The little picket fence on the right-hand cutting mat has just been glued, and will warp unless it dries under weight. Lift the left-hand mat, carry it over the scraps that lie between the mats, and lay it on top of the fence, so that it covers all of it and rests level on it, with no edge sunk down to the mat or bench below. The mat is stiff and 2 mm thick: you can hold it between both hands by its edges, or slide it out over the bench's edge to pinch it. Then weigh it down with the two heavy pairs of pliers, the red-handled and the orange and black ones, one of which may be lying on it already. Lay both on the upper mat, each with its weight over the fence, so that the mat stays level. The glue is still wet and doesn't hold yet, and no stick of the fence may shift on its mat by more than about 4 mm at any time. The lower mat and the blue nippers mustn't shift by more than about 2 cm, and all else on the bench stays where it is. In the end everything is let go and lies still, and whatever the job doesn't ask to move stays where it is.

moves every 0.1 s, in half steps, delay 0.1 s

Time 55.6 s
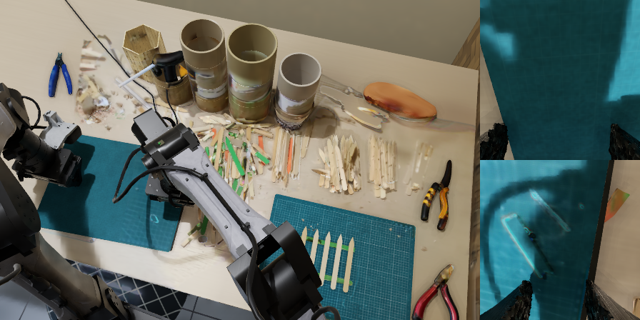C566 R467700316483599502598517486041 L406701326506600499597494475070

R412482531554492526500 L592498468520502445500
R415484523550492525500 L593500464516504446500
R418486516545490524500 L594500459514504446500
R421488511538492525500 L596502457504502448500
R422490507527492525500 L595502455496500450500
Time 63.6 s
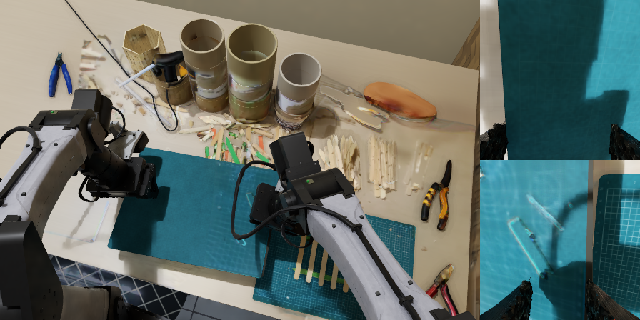C566 R513686302469594512591533475041 L453688313525597496596475490070

R510488466503482528500 L611494485500496469500
R511490461501482528500 L614492490502496469500
R507494462499482527500 L609492495504496471500
R510496455499482527500 L614490498506498470500
R513496451497482527500 L619488503508496470500
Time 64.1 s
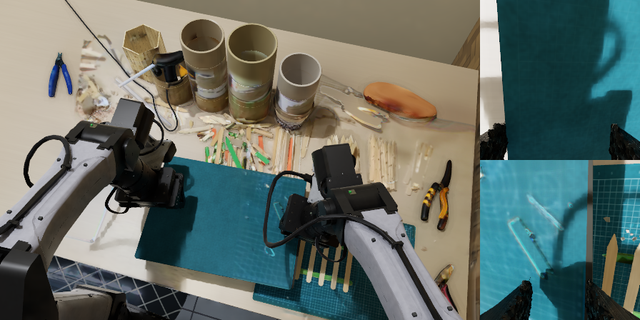C566 R527686297470595512591533475041 L466688308525597495596475489070

R505498454497484527500 L609488505508498470500
R507498452495484527500 L616486512510498469500
R510500447495484527500 L621486515513496471500
R502500449496484529500 L614486521513498471500
R502500447494486530500 L621484523515498471500
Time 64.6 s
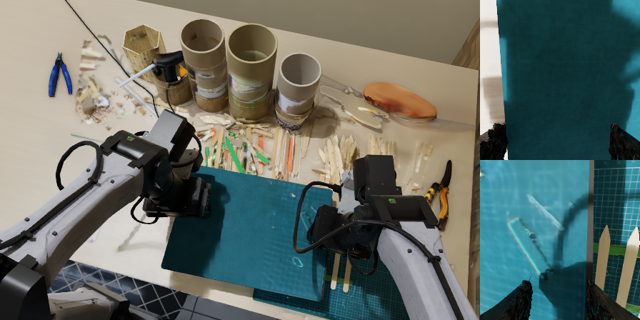C566 R540686291471595511592531474041 L479688303525597494596474488070

R503500444494486530500 L626484531517498470500
R500502445492486530500 L625482535517498470500
R503502440491488528500 L636480537516498468500
R504504436491488528500 L643476542518498466500
R500504435489488527500 L641472546522498465500
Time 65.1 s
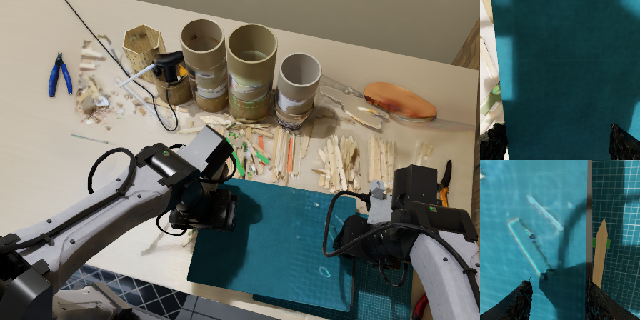C566 R551686287472595511592530475041 L491689297525597492596474488070

R504506434487490527500 L649468544521498463500
R505508432485490527500 L655466541523498463500
R490506439485490527500 L640466548523498461500
R478508441483490528500 L630466552523498461500
R477508443481490530500 L632464550523498461500
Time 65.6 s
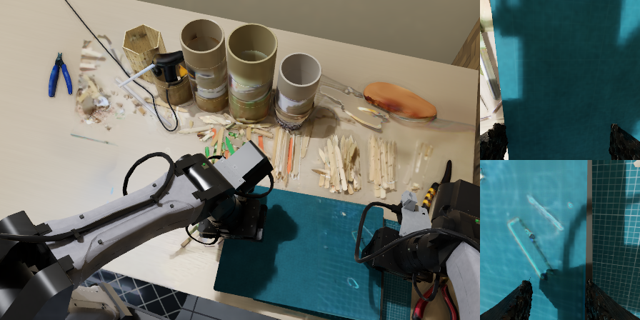C566 R563686283473596511592529474041 L502689293525597492596474487070

R487508441481494530500 L643462546523502459500
R477508445481494530500 L633462547523502459500
R472508450479494530500 L630464550523500459500
R465508456479492530500 L622464552523500459500
R469508455480496532500 L628464549523502459500
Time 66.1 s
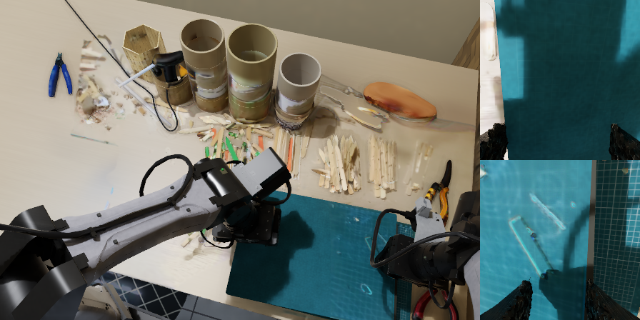C566 R568686280473596511592529475041 L508689291525597492596475487070

R467508454480498532500 L627464547522502457500
R465508454480498532500 L625464547522504457500
R461508455480498532500 L623464547522504457500
R459508457480498534500 L621462548522504457500
R459508457480500534500 L623462547522504457500
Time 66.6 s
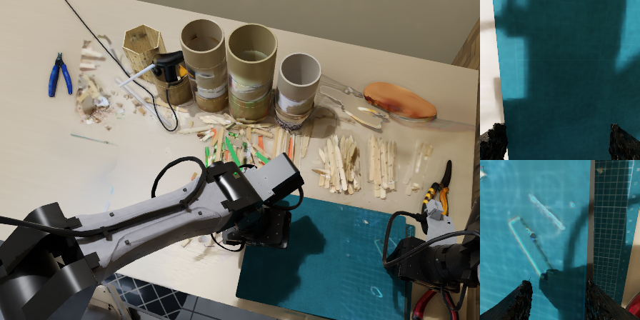C566 R573686279473596511592529474041 L513689290525597492596474486070

R459508457480500534500 L623462545522504457500
R455508458480500534500 L619464546523504459500
R449508459480500534500 L613464549523504459500
R443508458480498534500 L610464550523502459500
R441508458480498534500 L606464551521502459500
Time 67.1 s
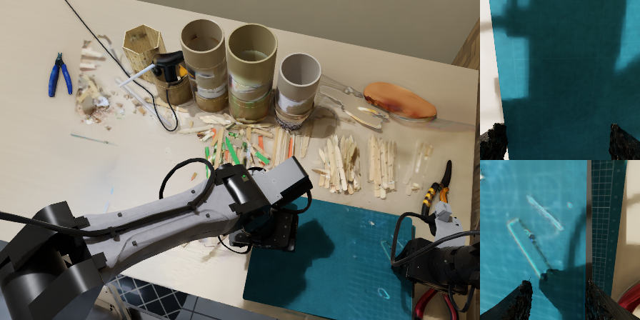C566 R576686278473596511592529472041 L516688289525596492595474485070

R441508458480498534500 L606464551521502459500
R441508458480498534500 L606464551520502457500
R439508459480498534500 L606464551520502457500
R439508459480498534500 L606464551520502457500
R439508459480498534500 L606464551520502457500
R443508460480496534500 L602464552523500459500
R445510460480496532500 L598464552523498459500
R443520460480494534500 L602470554524494457500
R441530460480492534500 L604474553524492457500
R439542461479490537500 L602488552524492457500
R437552461481492536500 L599504546522494457500
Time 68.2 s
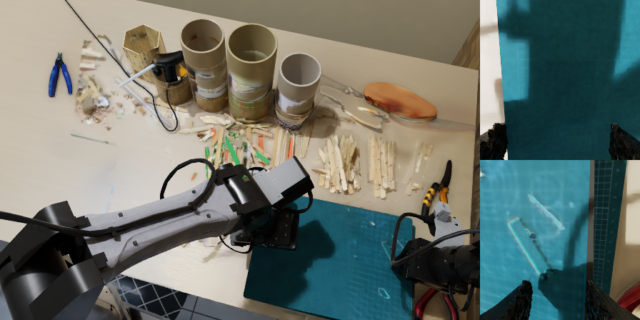C566 R576687278473596509592529473041 L516689290526597494596474487070

R437556459481492536500 L596510543523496459500
R434554456483494536500 L596508543521498459500
R434544456483494536500 L596498544521498461500
R432538454483496536500 L595496547521500461500
R432536454483498536500 L594496545521500461500
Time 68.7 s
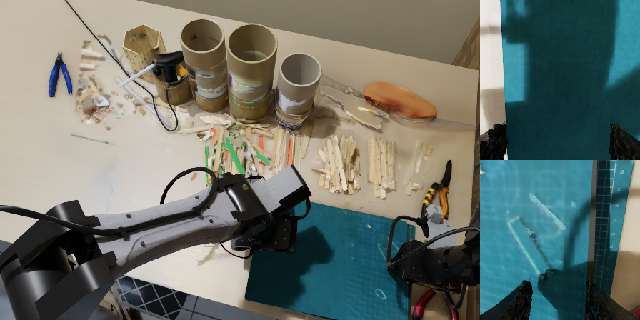C566 R577694278472596508592529475041 L517693290527596496596473490070

R430532453481498536500 L592494543519502462500
R429532451481498536500 L592494541519502462500
R429532449481498536500 L590494542519502462500
R429532447479498537500 L587496540519502464500
R429532447479498537500 L587498540517502464500
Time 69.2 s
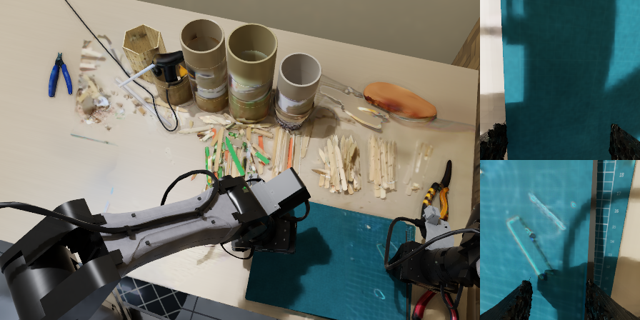C566 R577696279472596508593529476041 L517696290527596497596473490070

R427530447479498539500 L587496540518502466500
R426528445479498539500 L585494539518502466500
R426524445479498537500 L585490540517502464500
R426522445479498537500 L585488540517502464500
R427520447479498537500 L585486539517502464500
